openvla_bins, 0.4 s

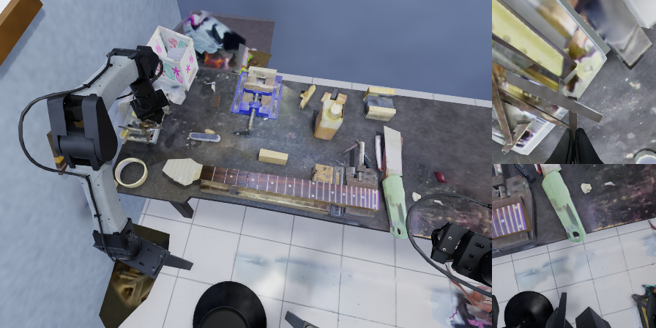R 392 147 479, 22 -5 97, 91 37 -19, 98. L -288 -145 880, 0 45 89, 87 -45 23, 3. Camera 804, 0 -40 -92

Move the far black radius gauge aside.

128 128 128 128 128 128 255 123 131 135 126 128 130 0
